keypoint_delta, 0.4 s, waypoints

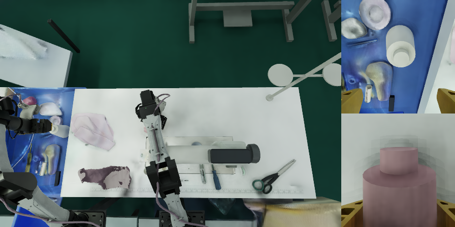R -105 905 165, -5 100 2, 94 5 -33, 60. L -631 831 119, 1 100 1, 100 -1 9, 73. Camera 928, -3 98 22, 100 3 0

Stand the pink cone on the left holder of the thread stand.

R500498501537502486460499514 L500504501504499497495500497
